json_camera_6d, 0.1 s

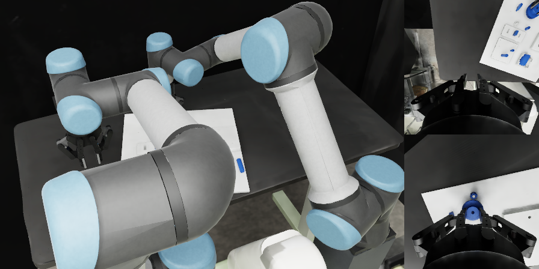R -126 -60 1421, 0 73 68, 99 9 -9, 31. L -279 61 1057, 0 73 68, 91 -28 30, 27. Camera 974, 0 -73 -68
{"right": {"position": [-0.126, -0.060, 1.421], "rotation": [0.125, -0.675, 0.727, 0.992, 0.088, -0.089], "gripper": 0.031}, "left": {"position": [-0.279, 0.061, 1.057], "rotation": [-0.409, -0.618, 0.672, 0.913, -0.279, 0.298], "gripper": 0.027}}

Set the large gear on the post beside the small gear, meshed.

{"right": {"position": [-0.126, -0.058, 1.424], "rotation": [0.126, -0.675, 0.727, 0.992, 0.090, -0.088], "gripper": 0.000}, "left": {"position": [-0.279, 0.061, 1.057], "rotation": [-0.408, -0.618, 0.672, 0.913, -0.279, 0.298], "gripper": 0.027}}
